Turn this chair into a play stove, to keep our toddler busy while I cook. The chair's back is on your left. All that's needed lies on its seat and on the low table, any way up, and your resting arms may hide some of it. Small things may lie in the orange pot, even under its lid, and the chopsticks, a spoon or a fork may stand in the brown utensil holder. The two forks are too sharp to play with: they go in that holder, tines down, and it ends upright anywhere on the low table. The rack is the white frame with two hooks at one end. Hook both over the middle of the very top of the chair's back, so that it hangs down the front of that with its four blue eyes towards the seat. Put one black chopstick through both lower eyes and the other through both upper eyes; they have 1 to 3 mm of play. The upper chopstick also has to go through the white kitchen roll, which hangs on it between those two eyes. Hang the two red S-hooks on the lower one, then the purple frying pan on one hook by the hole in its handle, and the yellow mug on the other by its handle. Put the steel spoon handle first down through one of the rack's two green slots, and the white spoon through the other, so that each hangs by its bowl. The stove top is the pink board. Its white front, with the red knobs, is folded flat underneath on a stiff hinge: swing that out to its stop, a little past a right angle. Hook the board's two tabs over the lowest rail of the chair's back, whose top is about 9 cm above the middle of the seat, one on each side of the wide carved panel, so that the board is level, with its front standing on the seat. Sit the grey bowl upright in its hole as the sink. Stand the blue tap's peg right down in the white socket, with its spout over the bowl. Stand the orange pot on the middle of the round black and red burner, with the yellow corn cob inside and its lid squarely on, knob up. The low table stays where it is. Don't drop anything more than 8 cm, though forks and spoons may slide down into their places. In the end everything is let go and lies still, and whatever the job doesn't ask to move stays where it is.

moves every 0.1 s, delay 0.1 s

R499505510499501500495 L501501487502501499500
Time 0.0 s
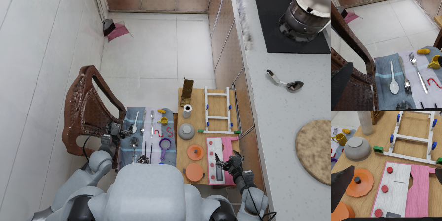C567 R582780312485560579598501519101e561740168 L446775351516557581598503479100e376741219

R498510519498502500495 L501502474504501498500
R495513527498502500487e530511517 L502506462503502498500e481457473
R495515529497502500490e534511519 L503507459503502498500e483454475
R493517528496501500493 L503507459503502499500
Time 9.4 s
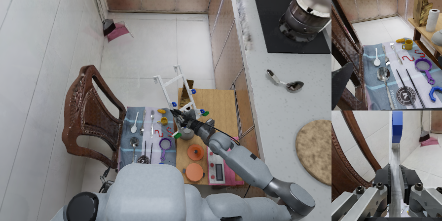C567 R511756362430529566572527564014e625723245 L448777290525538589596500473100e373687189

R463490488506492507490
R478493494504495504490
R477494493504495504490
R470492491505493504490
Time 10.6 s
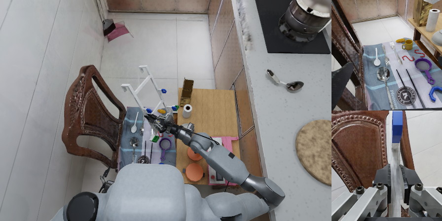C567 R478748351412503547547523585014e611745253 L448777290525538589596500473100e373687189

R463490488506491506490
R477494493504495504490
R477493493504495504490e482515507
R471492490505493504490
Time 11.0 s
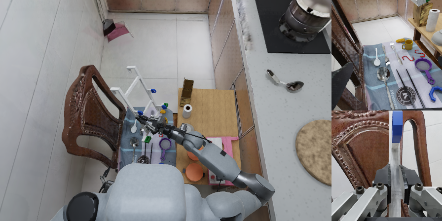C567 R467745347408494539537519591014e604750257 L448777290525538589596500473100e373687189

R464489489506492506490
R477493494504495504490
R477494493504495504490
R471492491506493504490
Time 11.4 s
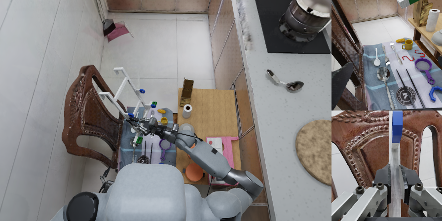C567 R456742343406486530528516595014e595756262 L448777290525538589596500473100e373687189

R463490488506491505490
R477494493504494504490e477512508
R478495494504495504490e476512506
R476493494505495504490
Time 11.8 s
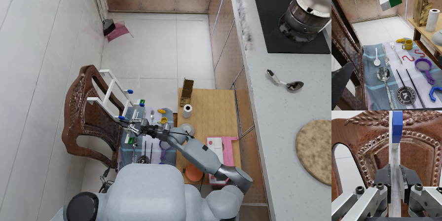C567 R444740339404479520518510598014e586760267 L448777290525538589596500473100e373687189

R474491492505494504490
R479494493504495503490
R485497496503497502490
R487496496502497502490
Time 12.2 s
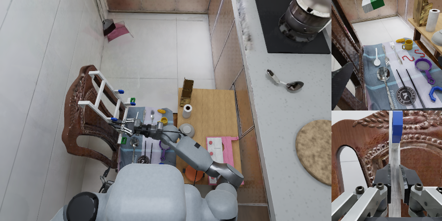C567 R436737337404473512511506599014e578763270 L448777290525538589596500473100e373687189

R489496496502497502490
R490496496502497502490
R492497496502498502490
R493496497
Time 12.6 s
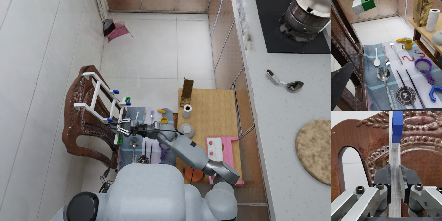C567 R432737335405471508508504600014e574763273 L448777290525538589596500473100e373687189

R493497496501498501490
R493496497
R493496497502498501490
R495496497
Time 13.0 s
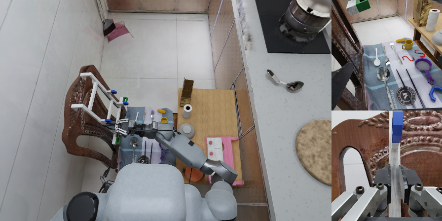C567 R429736335405470506506503600014e572763274 L448777290525538589596500473100e373687189

R497498498
R499498499
R499498498e502497504
R499497498
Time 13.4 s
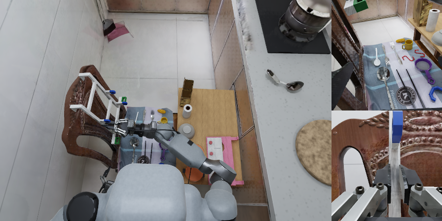C567 R428736334405469506505502600014e571763275 L448777290525538589596500473100e373687189

R500498499
R500498500
hold
hold
R500498500
R500498499
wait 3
R491499498
R483500497
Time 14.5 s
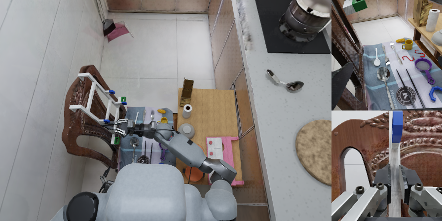C567 R428736334405469505505501600014e571763276 L448777290525538589596500473100e373687189

R476500497
R475502499
R475502501
R475503501
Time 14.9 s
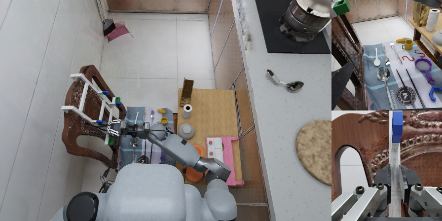C567 R419736333405469505505501600014e565764278 L448777290525538589596500473100e373687189

R482506502e489496512
R488511501e494495511
R495516501
R499516500
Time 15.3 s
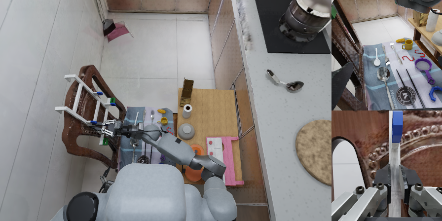C567 R413738333405469505505501600014e560763281 L448777290525538589596500473100e373687189

R500510500
R500509499
R501508499e503495507
R501509499e504494508
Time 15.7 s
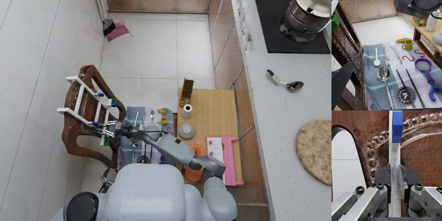C567 R413742334405468505505501600014e560763281 L448777290525538589596500473100e373687189

R501509499
R501507501
R502507501
R502508500
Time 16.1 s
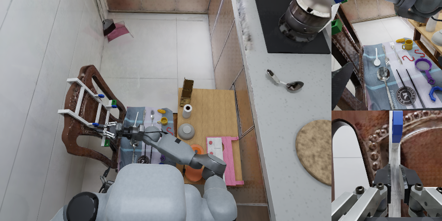C567 R413744333405469505505501600014e561762282 L448777290525538589596500473100e373687189

R502508499e503496505
R502508500e503496506
R501505501
R500502501
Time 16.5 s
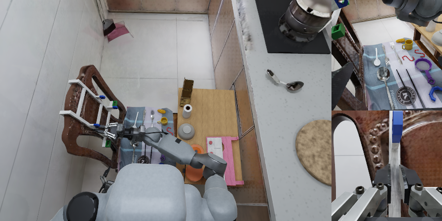C567 R414747333405469505505501600014e562761283 L448777290525538589596500473100e373687189

hold
hold
R500500500501500500520
R500500500501500500520
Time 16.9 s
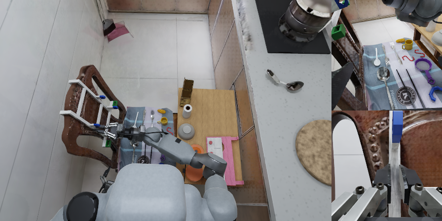C567 R414747333405469505505501600015e562761283 L448777290525538589596500473100e373687189

R500501500500500500517
R500502500500500500506
hold
hold
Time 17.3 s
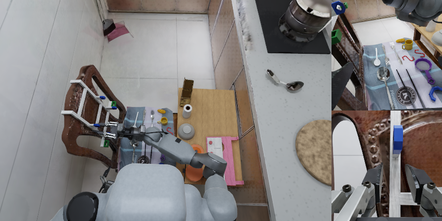C567 R414747334405468505505500600032e562761283 L448777290525538589596500473100e373687189

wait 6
R510504499
R521507498
R532511499
R535511498
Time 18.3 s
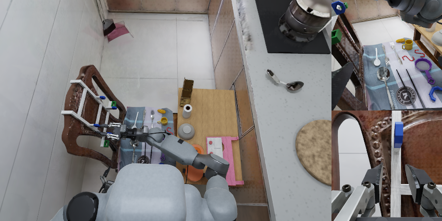C567 R419749333405469505505500600032e566761282 L448777290525538589596500473100e373687189

R522506499
R520510497503497496500
R524514493506493493500
R528518498506494492500e519493499
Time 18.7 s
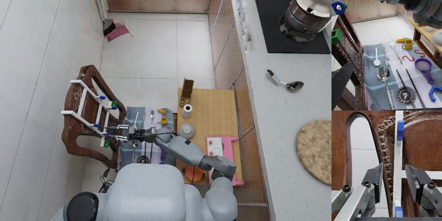C567 R429754331404471500501497600032e573760280 L448777290525538589596500473100e373687189

R526519496506494492494e515494498
R528521495507493491494
R524519498506494492495
R523518498507494491500
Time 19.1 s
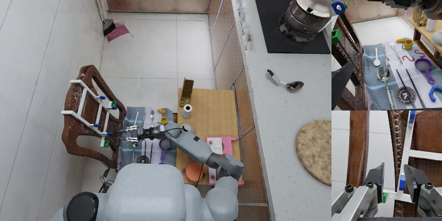C567 R440762329402483488490489599028e580756281 L448777290525538589596500473100e373687189

R525522492508492490500
R523518497506494492500e510492502
R520519497507493491500e506494504
R522523494509491489500
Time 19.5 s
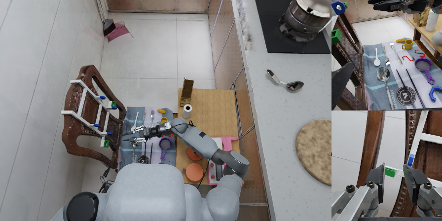C567 R448770326403497477478481596027e585752283 L448777290525538589596500473100e373687189

R517515499506495492500
R514517499506494492500
R515525492508490489500
R515527495510490487500
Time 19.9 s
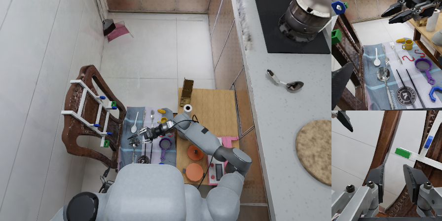C567 R455778323407513467465475590027e586748286 L448777290525538589596500473100e373687189

R511526495510490488500
R509527493510489488500e493492514
R509528493510489487500
R509527494510489487500
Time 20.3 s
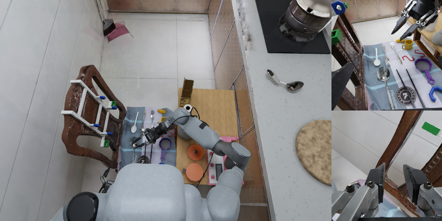C567 R460790321417534457447470579027e585744292 L448777290525538589596500473100e373687189

R509526493510489488500
R509526493510489488500
R509527493510489487500
R508526492510489487500e491483519
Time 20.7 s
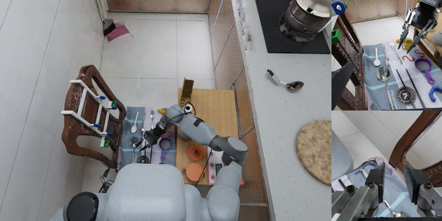C567 R464801318432555452430471565027e581740298 L448777290525538589596500473100e373687189

R508526491510489488500e491482519
R510527492510488487500
R510527492510488487500
R509526492510489488500
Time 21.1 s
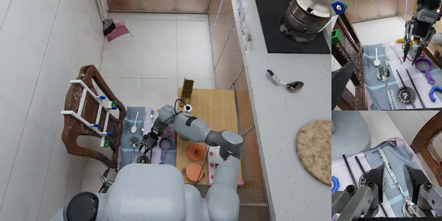C567 R468813315451573452416477549027e577735304 L448777290525538589596500473100e373687189

R510527491510489488500
R509526490509488487500e481487516
R508526490509488487500e478486517
R510527493510488487500
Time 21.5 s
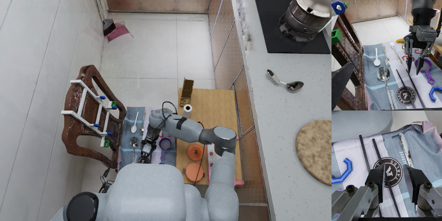C567 R471824312473586457406487533027e570733309 L448777290525538589596500473100e373687189

R510526492509489488500
R506516493506493493500
R505512495505495494500
R506513497505495494500e486493507
